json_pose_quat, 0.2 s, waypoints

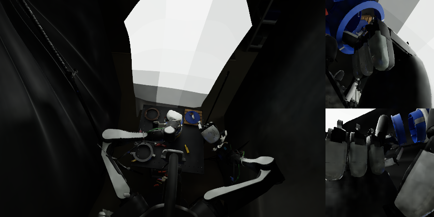R 462 -191 168, 48 53 -70, -31 -65 -70, 65, tips 36 117 70, 40 28 78, 22 74 4, 36 74 -10, 49 73 -28. L 435 3 169, 2 -20 -98, 100 1 1, 9, tips 25 -88 81, 24 -51 82, 23 -73 23, 40 -70 13, 57 -68 2. Camera -108 38 1168, 56 4 -83, 11 -99 3
{"right": {"position": [0.462, -0.191, 0.168], "rotation": [0.345, -0.890, 0.241, -0.174], "gripper": 0.065, "thumb": [0.036, 0.117, 0.070], "index": [0.040, 0.028, 0.078], "middle": [0.022, 0.074, 0.004], "ring": [0.036, 0.074, -0.010], "little": [0.049, 0.073, -0.028]}, "left": {"position": [0.435, 0.003, 0.169], "rotation": [0.075, 0.701, 0.706, -0.065], "gripper": 0.009, "thumb": [0.025, -0.088, 0.081], "index": [0.024, -0.051, 0.082], "middle": [0.023, -0.073, 0.023], "ring": [0.040, -0.070, 0.013], "little": [0.057, -0.068, 0.002]}}

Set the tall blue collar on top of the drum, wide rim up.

{"right": {"position": [0.462, -0.190, 0.168], "gripper": 0.070}, "left": {"position": [0.425, -0.004, 0.154], "rotation": [0.064, 0.703, 0.705, -0.061], "gripper": 0.000}}
